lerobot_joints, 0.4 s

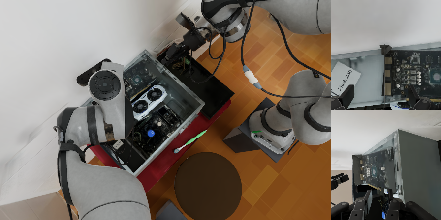R joints 41 -8 -39 -144 75 131 -42, 495 -169 231, 26 79 -55, -8 -55 -83, 32. L joints -4 0 -24 -129 12 146 -30, 542 84 238, 33 -4 -94, -13 -99 0, 90. Camera 211 123 997, 18 -18 -97, -71 -70 0
{"right_j1.pos": 41.4, "right_j2.pos": -8.4, "right_j3.pos": -38.6, "right_j4.pos": -144.4, "right_j5.pos": 74.8, "right_j6.pos": 130.9, "right_j7.pos": -42.2, "right_grip.pos": 35, "left_j1.pos": -4.1, "left_j2.pos": 0.0, "left_j3.pos": -23.6, "left_j4.pos": -128.5, "left_j5.pos": 12.4, "left_j6.pos": 145.7, "left_j7.pos": -30.0, "left_grip.pos": 100}

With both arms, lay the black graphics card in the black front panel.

{"right_j1.pos": 41.7, "right_j2.pos": -5.0, "right_j3.pos": -39.5, "right_j4.pos": -142.5, "right_j5.pos": 78.8, "right_j6.pos": 127.1, "right_j7.pos": -45.1, "right_grip.pos": 35, "left_j1.pos": -4.2, "left_j2.pos": 2.6, "left_j3.pos": -23.7, "left_j4.pos": -127.1, "left_j5.pos": 14.8, "left_j6.pos": 146.8, "left_j7.pos": -32.1, "left_grip.pos": 100}
